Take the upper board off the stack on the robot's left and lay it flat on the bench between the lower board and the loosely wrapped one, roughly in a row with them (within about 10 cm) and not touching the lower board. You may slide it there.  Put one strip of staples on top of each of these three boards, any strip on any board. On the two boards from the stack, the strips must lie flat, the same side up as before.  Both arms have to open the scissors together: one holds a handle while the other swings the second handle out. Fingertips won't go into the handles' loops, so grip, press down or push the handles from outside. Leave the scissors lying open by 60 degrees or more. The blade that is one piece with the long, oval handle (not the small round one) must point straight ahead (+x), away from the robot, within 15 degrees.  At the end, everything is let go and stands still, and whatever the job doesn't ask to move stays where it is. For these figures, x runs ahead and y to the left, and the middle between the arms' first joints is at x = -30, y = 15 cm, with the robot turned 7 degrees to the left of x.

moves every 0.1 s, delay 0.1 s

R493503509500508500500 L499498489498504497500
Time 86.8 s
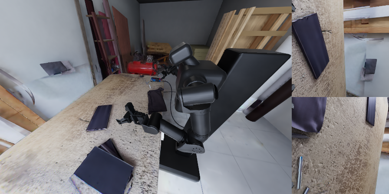C537 R543627525420557479475500597107e624610462 L444627361413526541542497591107e571623309

R486507518500515500500 L497497478496509495500
R477511524500522500493 L492494459490514494500e468487445
R471513531500527499493 L490498448486517491500e460477431
R468513531500529500476 L487500437481519491495
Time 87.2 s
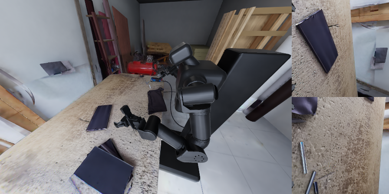C537 R538631535419559502502500600104e619614460 L444628351425539553557498582107e563619296

R466512532500529501480 L487503435479520491495
R465513531499529501469e453515499 L487505434476519491492
R465512532499529501480e447512500 L488506436475518491494
R465514531499529501472 L488506438474517491492
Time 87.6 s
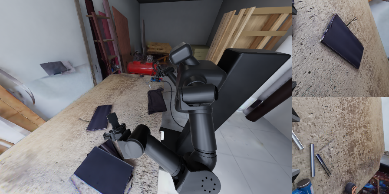C537 R527637551429560538547499588073e601620459 L440630327449565557579509560100e546601270

R464516532499529501481 L490508440473517491495
R462516531498529502474 L491509441473517491493
R462516532498529502482 L491510441473517491495
R461518531498529502489e428480501 L490510441473517492493
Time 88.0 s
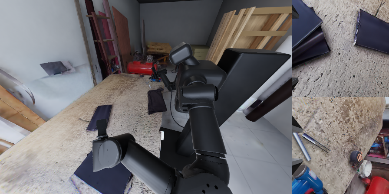C537 R516645566454561565581498559041e574621458 L437634304472588539593515532092e533577258

R463520532498530502500e436472508 L490509440473516493495
R467523529498527502500 L489507443475517494500
R469526525498524503500 L487507447477518495500
R478524515498515502500 L488511447478519496500
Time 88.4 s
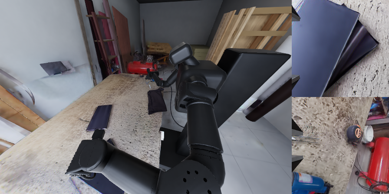C537 R505655580485560578598498520035e550611461 L434639279489599506599511501087e524569259

R486520508498507502500 L489514447478519496500
R496510505499504501500 L491516451481518498500
R499504501 L491517458484516499500
Re508503504 L495517471489510499500
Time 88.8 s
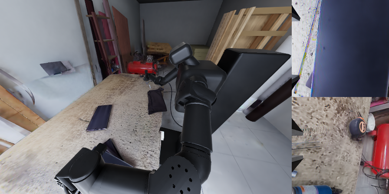C537 R500661583493562578600500509035e544604467 L430645257490597478595503470087e519573263

Re509505504 L497517485495506500500
R503500502 L499510494498503500500
L501503498
hold
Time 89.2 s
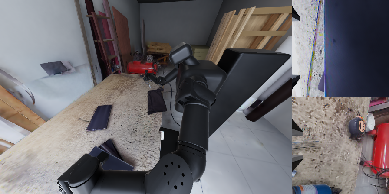C537 R500661583493562579600500509035e546605468 L429651251488595471593500463087e517575265

hold
hold
hold
hold
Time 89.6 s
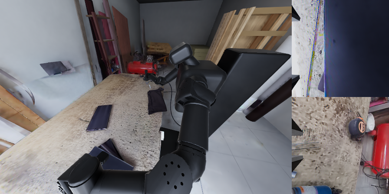C537 R500661583493562578600500509035e546605468 L429651251488595471593500462087e517575265

hold
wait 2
R500501501500497500500
R500502502500494500500
R501502503500493500500
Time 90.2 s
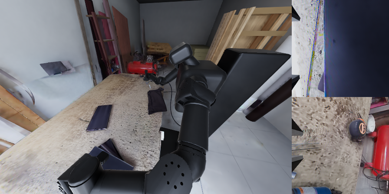C537 R500662583490562578599500512035e547605469 L429651251489595471593500462087e517575265

R501503503500496500500
R501503503
R499504502
R498502502e506500507
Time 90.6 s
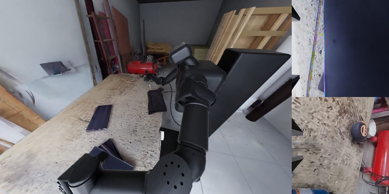C537 R500663584487562577599500516035e549606470 L429651251489595471593500462087e517575265

R498502502e507500507
R501503502
R500505500
R500504500
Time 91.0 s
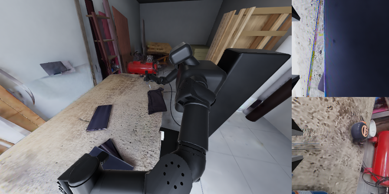C537 R500664585487562577599500517035e551606472 L429651251489595471593500462087e517575265

R500503500
R499503500
R499504500
R499503501
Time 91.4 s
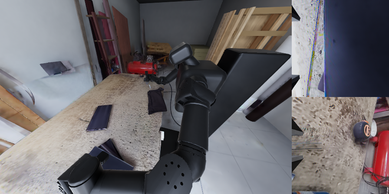C537 R500666584487562577599500517035e551605473 L429651251489595471593500462087e517575265

R498502501
R498502501
R498503500e505500504
R499502500e506501504
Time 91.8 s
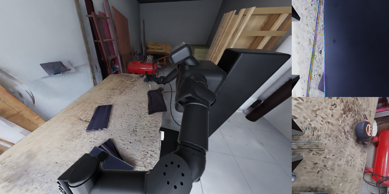C537 R500668584487562577599501516035e551605474 L429651251489595471593500462087e517575265

R502503501
R500504500
R499505500
R500500500
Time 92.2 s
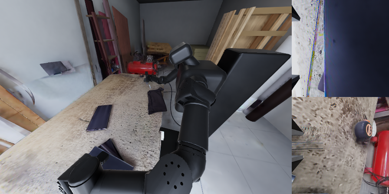C537 R500668585487561578599501516035e552605475 L429651251489595471593500462087e517575265

R500500500500500500500
hold
hold
R499500499500500500466
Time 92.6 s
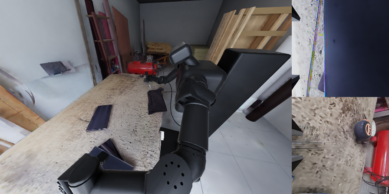C537 R500668586487561578599500516035e552604475 L429651251489595471593500462087e517575265

R499499499500500500466
R499500499500500500478
R499500499500500500489
R500500500500500500488
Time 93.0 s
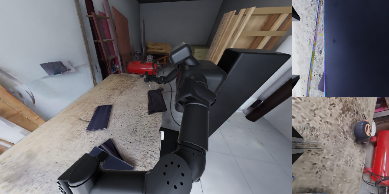C537 R500668585487561578599500516013e553605474 L429651251489595471593500462087e517575265

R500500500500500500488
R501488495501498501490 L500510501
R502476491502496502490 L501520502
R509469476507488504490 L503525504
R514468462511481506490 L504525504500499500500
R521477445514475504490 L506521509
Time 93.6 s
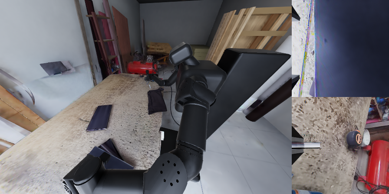C537 R500658579473555579596504529013e562614465 L429658252488595471593500463087e516578267

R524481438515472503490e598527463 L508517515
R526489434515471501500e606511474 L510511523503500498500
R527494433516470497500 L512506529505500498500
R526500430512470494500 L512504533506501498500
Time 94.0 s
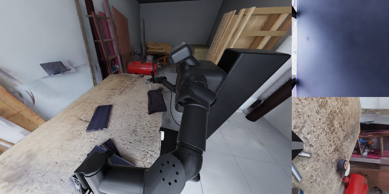C537 R507648554440535571576500565000e593624450 L432663258489596473593500464087e517580267

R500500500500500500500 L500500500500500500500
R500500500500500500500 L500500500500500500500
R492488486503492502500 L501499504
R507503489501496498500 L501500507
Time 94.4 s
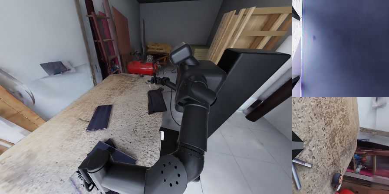C537 R509647545430532564566495575000e606623447 L434663263490596475593500464087e518581266

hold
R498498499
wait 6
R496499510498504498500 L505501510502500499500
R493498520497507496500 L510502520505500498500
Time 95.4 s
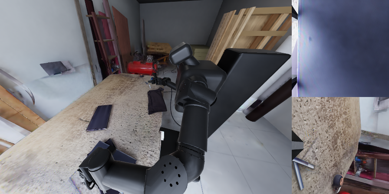C537 R510648544430534563565494576000e607622448 L434663264491597476593500464087e519581266

R485496534495512495517e471500531 L512503527506501497500
R482502544491516494517e458497539 L513504530506501497500
R476505550489517494531 L512504532506501498500
R474508554488519495521 L512504531506501497500
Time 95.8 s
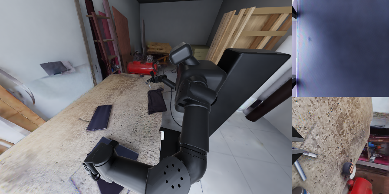C537 R506651558447548570578494562017e594621459 L438664275494599484593500464087e521581265

R475511548489517498512 L513503531506500497500
R478512540490515500500 L513503532506499498500
R487515525493510500500 L514504532506498498500
R492513514497505501500 L515504531506497497500
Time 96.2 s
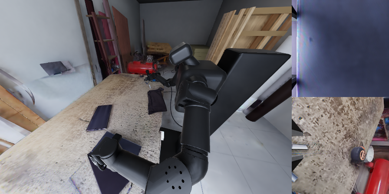C537 R498658575466561572590499544033e571615471 L443664287497600492594500466087e522582265

R498510506 L515504531506497497500
R500504501 L514503531506496498500
R499498501 L514502531503496499500
L513502531501497500500
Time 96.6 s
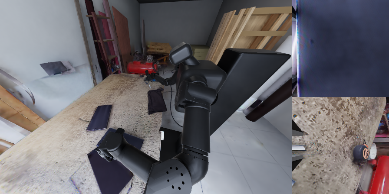C537 R497661577467562572591500541033e567613473 L448665298500600499596500472087e524585266

L513502533501497500500
Re504499504 L513503533501496499500
Re504499504 L512503532501497500500
R502501501 L510502531501498500500
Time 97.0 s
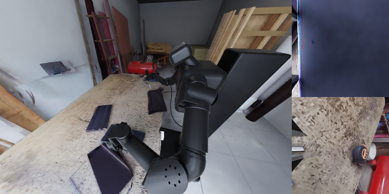C537 R497660577467561572591500541033e567613473 L453666310500600500598500479087e524590268

R501502499 L507502524500498500500
L505503519
L503507513501499500500
L502512510
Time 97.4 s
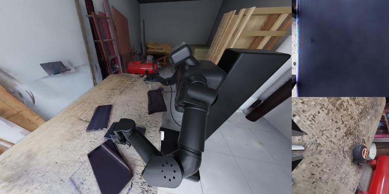C537 R497661577468562572591500541033e568613473 L456667318500600500598500482087e524594272

L502512509
L503509511500499500500
L504505518502499500500
L504502523504499499500
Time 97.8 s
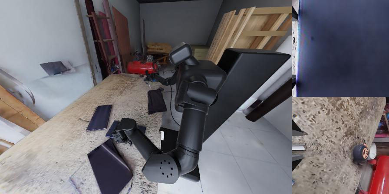C537 R497661577468562572591500541033e568613473 L457671322500600500599500483087e524597274

L504500527506500499500
L504499528507500499500
L502499517504500500500
L500499507
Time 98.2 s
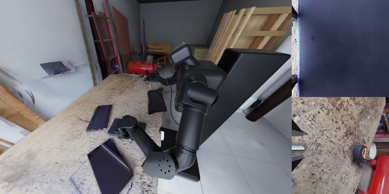C537 R497661577468562572591500541033e568613474 L459671331502600507599499484087e524600277

L499499502
hold
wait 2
R501507501
R502513502500502500500
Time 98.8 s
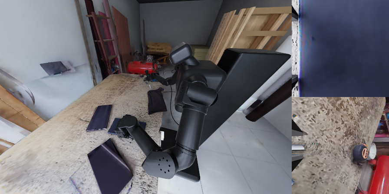C537 R497661578467561572591500541033e568613474 L459671331501600508599500485087e524600278

R502518501
R499516499
R498513498
R498509498
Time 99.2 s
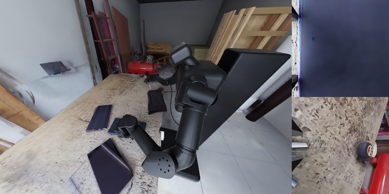C537 R498667578469561573592500539033e567612474 L459671332501600508599500484087e524600278

R498505499
R499502499
R499501499500500500467
R499500499500500500467
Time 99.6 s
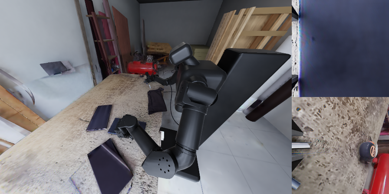C537 R498668578469561573592500539028e567612474 L459671332501600508599500484087e524600278

R499501499499500500479
R499501499499500500488
R499501499500500500488
R500501499500500500488
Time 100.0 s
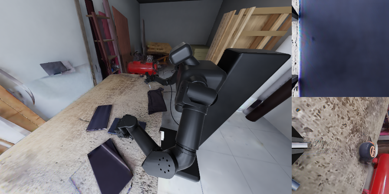C537 R498668578469562572592500539013e567612474 L459671332501600508599500484087e524600278

hold
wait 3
R501490496
R502479493500498500490
R506469481501495501490
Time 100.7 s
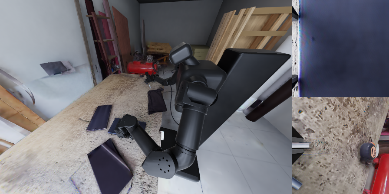C537 R498666576469562572592500540013e568613472 L459671332501600508599500484087e524600278

R511466468501493501490
R515472453501489500490
R518477446501488500490
R520484441501487500490
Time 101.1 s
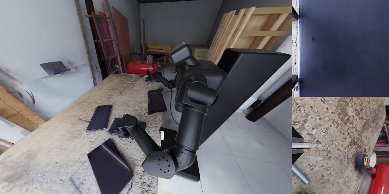C537 R501654561459562567586501551013e580619465 L459671332501600508599500484087e524600278

R520488439501486500490e553507476
R521492439501486499490e555502478
R521496439501487498490
R519500436500486499490
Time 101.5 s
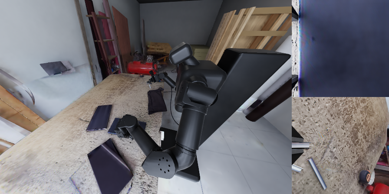C537 R509649537447561559574500567013e601622454 L459671332501600508599500484087e524600278

R519502435500486500490
R520505436500486499490e560478483
R520508434500486499490e561471489
R522513437500486498490
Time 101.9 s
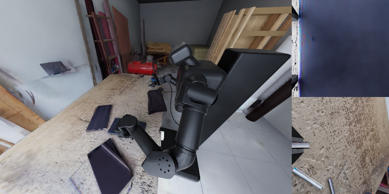C537 R515649511436561547560501580013e621617445 L459671332501600508599500484087e524600278

R521517435499485498490
R517519443500487499490
R515523450499489499490e532469506
R511524465499493499490e520477514
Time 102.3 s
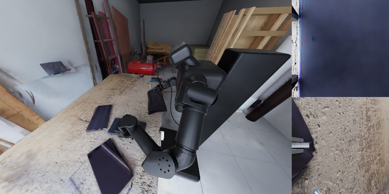C537 R522654488429560535544500590013e638605441 L459671332501600508599500484087e524600278

R509524477500495498490
R504517488500497499490
R501512493
R500506498e500498510
